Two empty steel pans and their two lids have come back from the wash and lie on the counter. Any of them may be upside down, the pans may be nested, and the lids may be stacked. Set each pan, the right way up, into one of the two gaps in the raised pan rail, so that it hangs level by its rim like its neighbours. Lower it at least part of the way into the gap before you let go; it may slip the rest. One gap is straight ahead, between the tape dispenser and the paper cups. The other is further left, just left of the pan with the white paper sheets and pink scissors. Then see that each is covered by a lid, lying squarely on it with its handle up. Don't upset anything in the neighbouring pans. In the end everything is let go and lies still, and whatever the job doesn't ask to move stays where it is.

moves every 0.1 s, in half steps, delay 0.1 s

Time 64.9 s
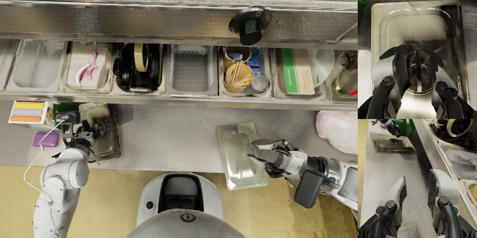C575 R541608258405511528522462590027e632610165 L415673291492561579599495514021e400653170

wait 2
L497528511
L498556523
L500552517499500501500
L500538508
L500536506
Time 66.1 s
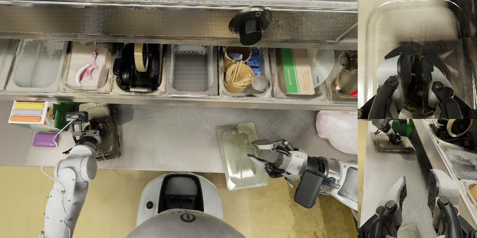C575 R541608258405511528522462590027e632610165 L414685295491561579599497514009e402655170

L500502497500500500491
L500504497500500500491
L499504499499500499491
L499502499
hold
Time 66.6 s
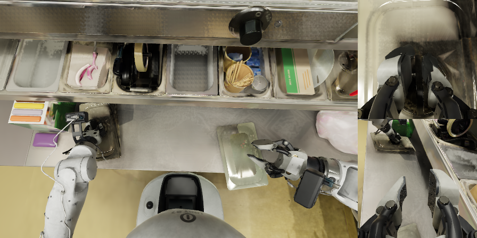C575 R541608258405511528522462590027e632610165 L414685295491561579599496514009e402655170

L500490500
L500478500
L496442490
L491406483
L491428489506500503491
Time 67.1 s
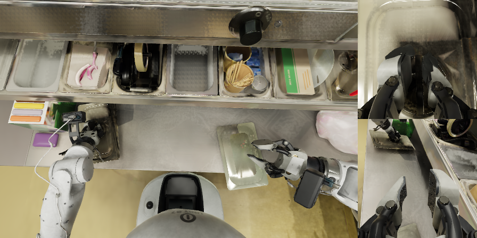C575 R541608258405511528522462590027e632610165 L414676292492563578599496514009e400654170

L496470499
L499494501
L500494503
L500494503
L500494503
L500494503
L500496503
L499496501
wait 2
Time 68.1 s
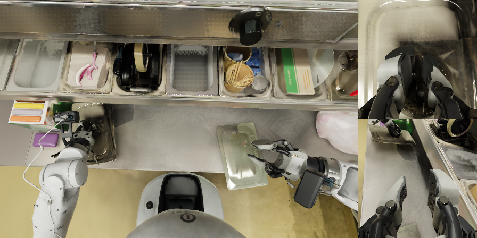C575 R541608258405511528522462590027e632610165 L413673291491561579599496514009e399652169

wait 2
L494486492497512492491
L488474483495524485491
L468458467497524483491
L468452455498522479491
L467438445501518482491
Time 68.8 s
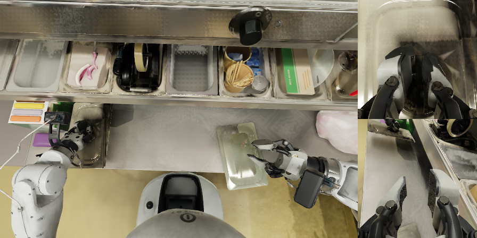C575 R541608258405511528522462590027e632610165 L413664285516562577598482494009e398650165

L466428440501514484491
L464418443504508490491e491468463
L461412448507504493491e482460464
L458410460507498498491
L457406472508494500491
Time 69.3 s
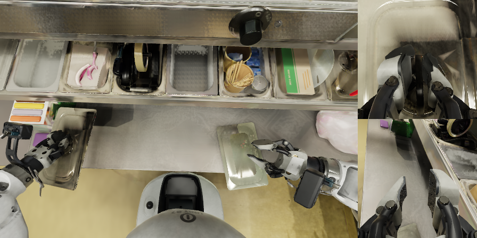C575 R541608258405511528522462590027e632610165 L405643272529556577595473485009e396644160

L465400494511492503491e468464502
L468396508513488504491e459456508
L478416537510488507491
L486428564509488508491
L496452574503494508491
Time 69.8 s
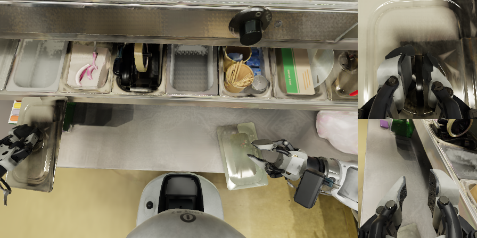C575 R541608258405511528522462590027e632610165 L399620278519549585597477491009e387635165

L498474571499496507491
L500486566499496504491
L498490568499496504491
L496496571497496506491
L496500571496496507491
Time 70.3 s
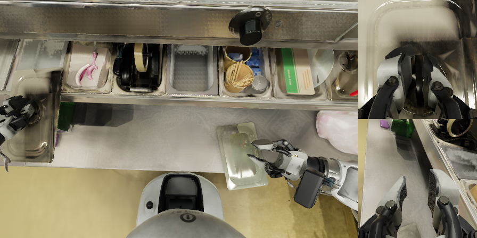C575 R541608258405511528522462590027e632610165 L399615296513550586598483495009e376621178

L493502571494496506491
L488502572494498506491
L487504568494498506491
L480504567494500506491
L476506568493500507491
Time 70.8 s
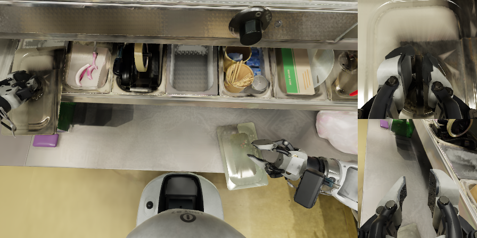C575 R541608258405511528522462590027e632610165 L397614314510553584599488496009e372605191

L471506567493498507491
L470508566492500506491
L466510564492500506491
L463512559493500507491
L475510537494500506491
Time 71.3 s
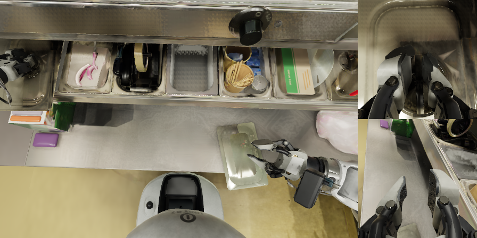C575 R541608258405511528522462590027e632610165 L391615330508558581600493495009e373590203

L479514527
L484518529
L482520527497498503491
L485518521e510478521
L489512517
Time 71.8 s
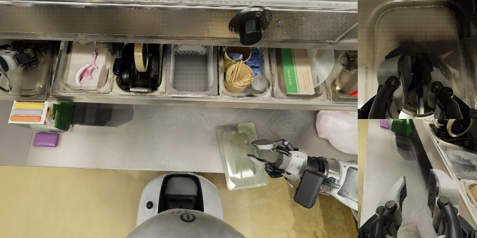C575 R541608258405511528522462590027e632610165 L387618337506559580600495496009e375584209

L487506513
L489504512
L490510510
L492510509497500500491
L492508509
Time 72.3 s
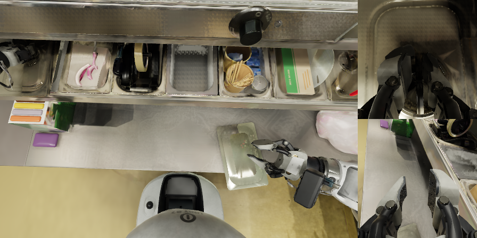C575 R541608258405511528522462590027e632610165 L386619340506560580600496495009e376582212

L492508509
L493508504
L496506501
L497504500
L497504500
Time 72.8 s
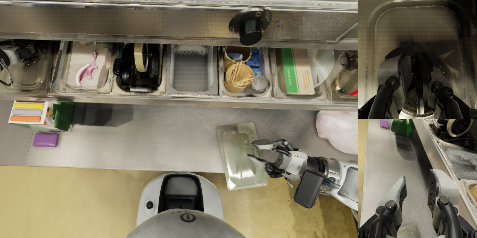C575 R541608258405511528522462590027e632610165 L385620341506560580600496496009e377581214

L497504500
L496504499
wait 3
L502508521503500494491
L503512540508500489491
L502512535506500491491
L499518518
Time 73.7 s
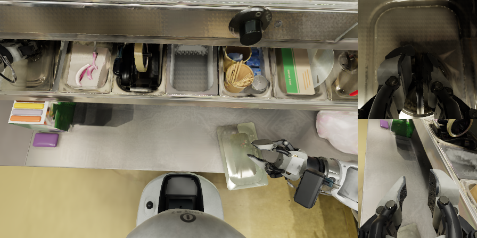C575 R541608258405511528522462590027e632610165 L385622346510557582599490495009e378581216

L500520511
L503516506
L503508503
L496504496
L490506490499500501491
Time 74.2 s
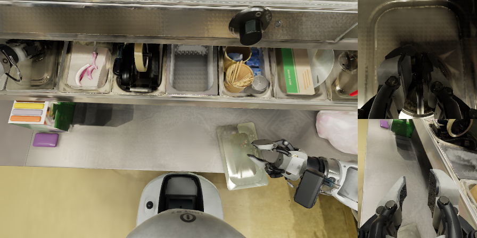C575 R541608258405511528522462590027e632610165 L385625348510557582599490495009e379581218

L490506490
L499506496497500506491
L500508500496500507491
L501506501497500506491
L501506501497500506491
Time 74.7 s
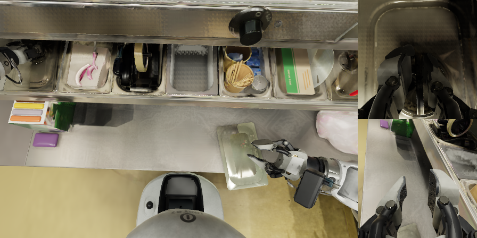C575 R541608258405511528522462590027e632610165 L384627347507559580600493496009e379581218

L503510503497500506491
L506510503497500506491
L504508501
L503506500
L501506499
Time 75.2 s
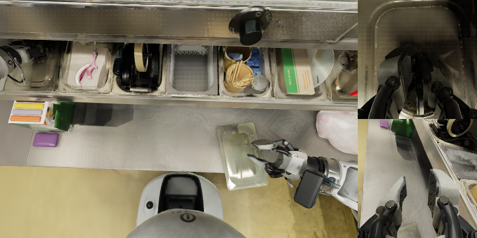C575 R541608258405511528522462590027e632610165 L384628347505560580600496496009e380580219

L501506499
L500506497
L500506497
L501506499
L501506499
L500500497497500500514
L500494497497500500511
L500478497500500500511
L500456497
L498448482506500500500
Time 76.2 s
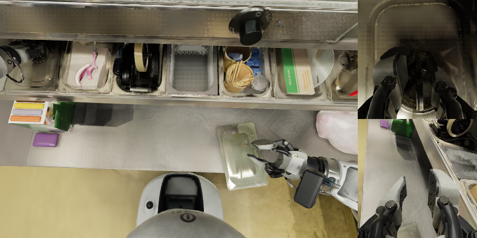C575 R541608258405511528522462590027e632610165 L385625346505562579600497496021e379582217

L498448468508500500500
L501460448518502495500
L503468436527504495500
L502480446523504494500
L508482446523504494500
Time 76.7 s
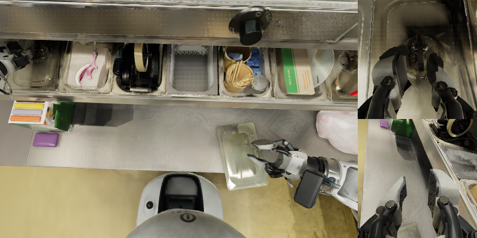C575 R541608258405511528522462590027e632610165 L384618334507550586600496494021e373592202

L503480436527504495500
L505484443524502495500
L506484442524502495500
L507484435527502495500
L502488438524500495500
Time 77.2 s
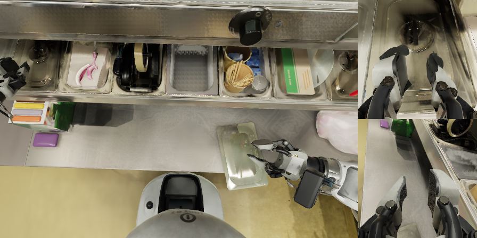C575 R541608258405511528522462590027e632610165 L385616319510531595600496491021e373613184

L505490438523500497500
L506492433524502498500
L503494436521500498500
L499496460513498498500
L501494467510500498500e529538473
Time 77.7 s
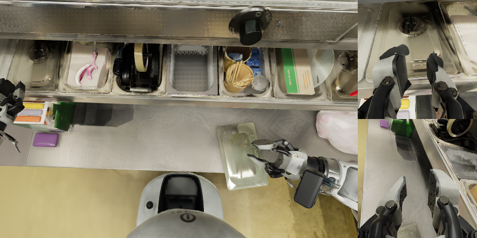C575 R541608258405511528522462590027e632610165 L386614305511514598599496490021e382630169

L502494466513500498500e532538473
L499492469513498498500
L501494473508500500500
L500496477507500498500
L497496483507498498500
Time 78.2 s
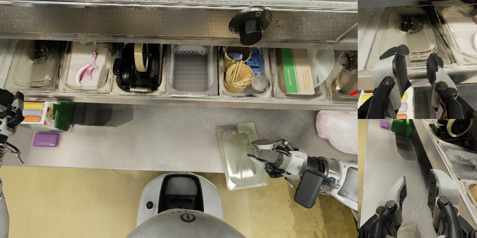C575 R541608258405511528522462590027e632610165 L387614299511506599599496489021e388637163

L498496487
L500496486504500501500
L500496486
L498498487504500499500
L498496490
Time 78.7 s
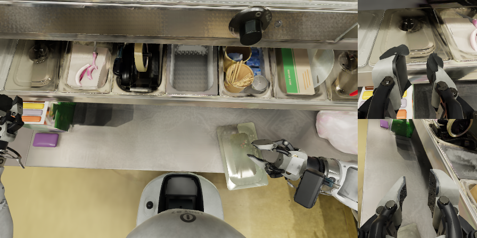C575 R541608258405511528522462590027e632610165 L387613296511503599599497489021e391639160

L497498494
L497498497
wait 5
L513494501500504500500e499498501
L548482505501518499500e486490509
L595466508501538499500e472476520
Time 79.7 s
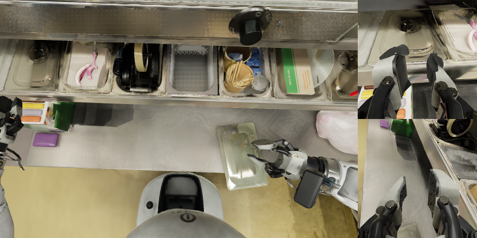C575 R541608258405511528522462590027e632610165 L391612295516502599599495484021e390637161

L636452503501554501500e458464532
L661444489500564503500e453454540
L675438466500570503500e451446547
L676436445501574504500e454442550
L666440429501574504500e458440552
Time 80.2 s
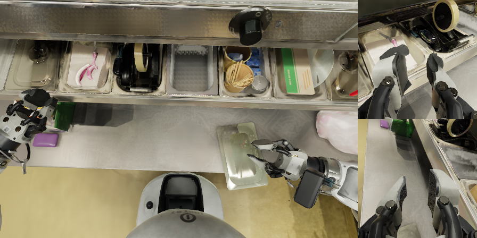C575 R541608258405511528522462590027e632610165 L432597287569500573573495431021e380627170

L640448421501568504500e465442550
L610456423503558503500e474450544
L580468438501542501500e482462533
L546482461501524501500e490476521
L520494483500510503500e496490510
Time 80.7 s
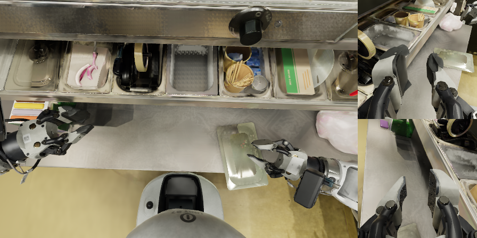C575 R541608258405511528522462590027e632610165 L457587269594500535535497407021e374617179

L506500497
hold
hold
hold
R504500504501502501500e499500496
R514504514503508500500e497502492
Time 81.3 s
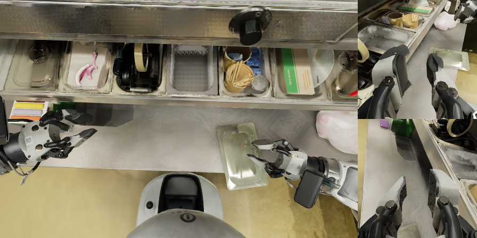C575 R541608258405510528522461590027e632610164 L458587269594501534534497406021e374616180

R530512529504516499500e495502485
R547520540508524497500e493504479
R563524547511528497500e488506472
R577530550514532494500e487506468
R593534551518536493500e482506464
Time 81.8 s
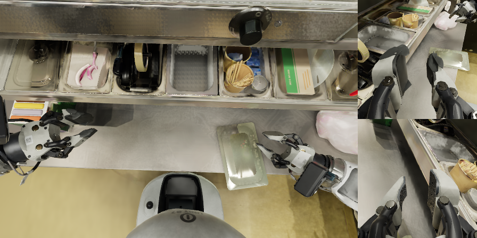C575 R554613269413510548538452579027e630611159 L458587269594501534534497406021e374616180

R603540544521538490500e479508458
R612546533520540486500e477508455
R615550519522538483500e472508454
R615554505524534478500e471508452
R609560488522530474500e468508452
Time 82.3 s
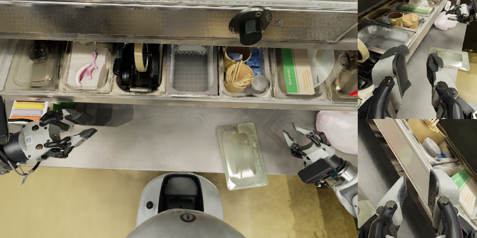C575 R581624277435507576551430551027e624613148 L458587269594501534534497406021e374616180

R599564473522526471500e464508451
R583570458521522467500e461508451
R566574444518516467500e457508453
R548578433515510464500e457508455
R533584426512504464500e457508458
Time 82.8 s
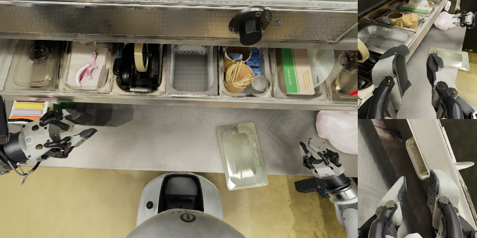C575 R599642266451509586531409527027e614615137 L458587269594501534534497406021e374616180

R514586419508498466500e456506463
R499586415505494469500e456506465
R486584414502492472500e456504468
R477582414500488475500e458504471
R470578416498486479500e463504475
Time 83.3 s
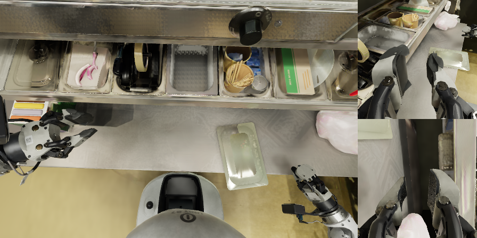C575 R597665244448519583501403523027e604617129 L458587269594501534534497406021e374616180

R468570424498486482500e467504479
R468560433497488486500e470502482
R472546445497490489500e476502488
R478534459497492492500e481502490
R487520473499494496500e490500496
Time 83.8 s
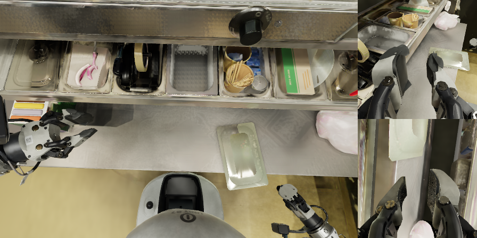C575 R590679228442528577485404524027e598618125 L458587269594501534534497406021e374616180

R494508489e496500499
R500504497
hold
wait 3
R496510504507500507500
R492520509514500511500
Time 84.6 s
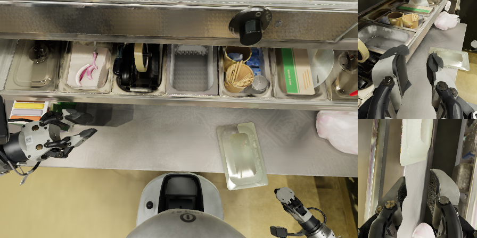C575 R589680227441526576486403522027e597620125 L458587269594501534534497406021e374616180

R490524510516500512500
R492522511517500514500
R492524511517500514500
R492524511516500512500
R489516517509500508500
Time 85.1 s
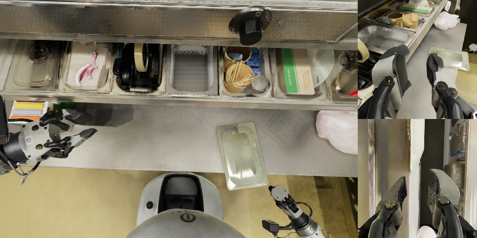C575 R587686229439507579497400507027e597631129 L458587269594501534534497406021e374616180

R488508521e486528506
R486502520e482522502
R489498517
R492496517
R490498516
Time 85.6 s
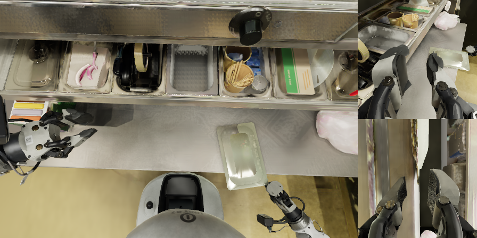C575 R584687233439506579499400506027e595637131 L458587269594501534534497406021e374616180

R489498514
R490498513
R494498506500500500473
R497498503500502500473
R499500501500502500485
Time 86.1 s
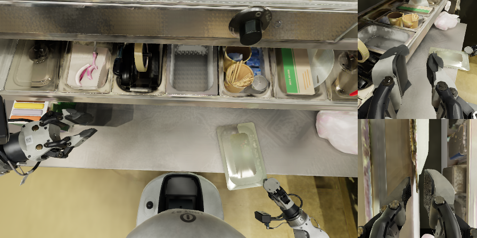C575 R582687235439506579499400506004e595637131 L458587269594501534534497406021e374616180

hold
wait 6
R500490500
R500480500
R503468500
R503462500
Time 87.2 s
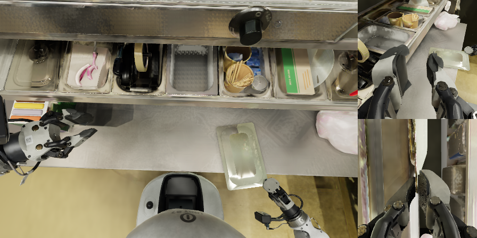C575 R582684235439506579499400507004e595636130 L458587269594501534534497406021e374616180

R501474501
R501488501
R501496501
R501496501
R501496501
R501496501
R501496501
hold
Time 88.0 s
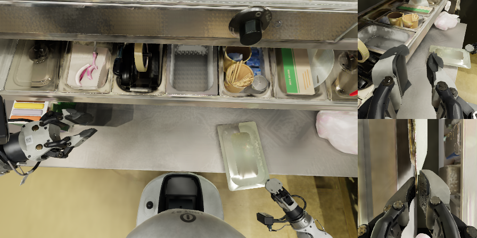C575 R582681235439506579499400506004e595633129 L458587269594501534534497406021e374616180

hold
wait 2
R485486513489496512496
R469470526479490524496
R462464525478486529496
R465468519476488527496
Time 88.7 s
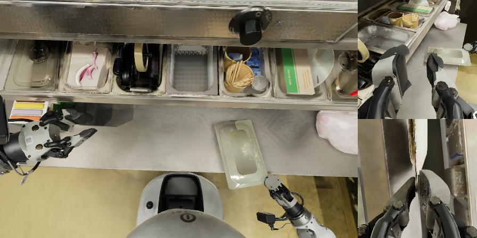C575 R578676239435506576513403518004e598631130 L458587269594501534534497406021e374616180

R469472515476488527496
R471472513476488527496
R469472512475490529496
R469470512475490529496
R468470510475490529496
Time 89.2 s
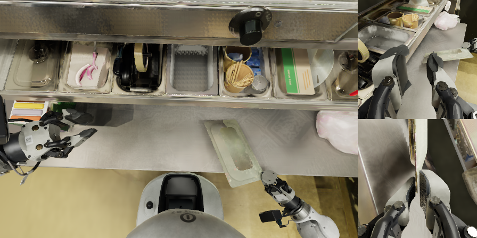C575 R571667243428504569535416542004e605627132 L458587269594501534534497406021e374616180

R468472510474490527496
R463474509472492526496
R462476511472492526496
R466480509479494522496
R470484508483496517496
